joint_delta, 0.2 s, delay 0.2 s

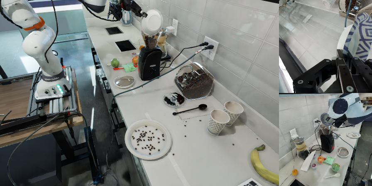R joints -15 -14 24 -132 -77 124 68, 582 -76 433, 53 -78 -34, 47 60 -64, 11. Camera 176 -988 686, 29 71 -64, 93 -38 0

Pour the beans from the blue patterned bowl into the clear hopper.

R499502501505502500498499
